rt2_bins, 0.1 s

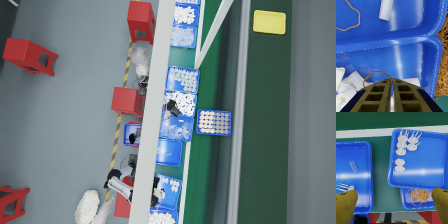R 277 -447 305, 49 -1 -87, -2 -100 0, 94. L 296 178 84, -1 1 -100, -99 14 1, 2. Camera 303 -4 1453, -1 11 -99, 99 12 0

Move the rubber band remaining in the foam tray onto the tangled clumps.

0 128 128 128 128 128 128 0 108 126 127 128 128 120 255
